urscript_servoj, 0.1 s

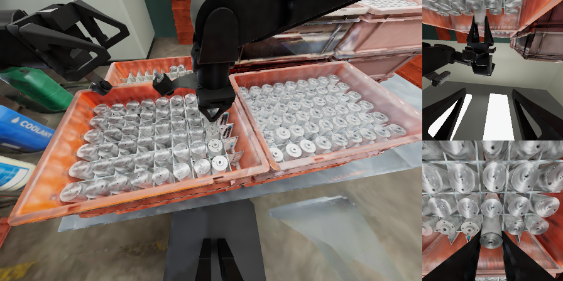R joints -111 12 109 -110 -102 8 68, 428 23 218, 1 2 -100, 98 18 1, 34. L joints 87 -70 -89 98 -94 62 -4, 465 192 354, 0 -100 1, 100 0 0, 83. Torso joints 80. Base. Camera 218 25 444, 50 0 -87, 0 -100 0
servoj([-1.9412, 0.2162, 1.9075, -1.9244, -1.7769, 0.1404, 1.1941]) # right
rq_move(168) # right
servoj([1.5225, -1.2211, -1.5525, 1.7072, -1.6461, 1.0881, -0.0672]) # left
rq_move(44) # left
set_torso([0.080])
set_base([0.000, 0.000, 0.0000])

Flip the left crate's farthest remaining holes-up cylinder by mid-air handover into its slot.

servoj([-1.9338, 0.2159, 1.9138, -1.9243, -1.7722, 0.1356, 1.1878]) # right
rq_move(209) # right
rq_move(40) # left
set_base([0.000, 0.000, -0.0002])
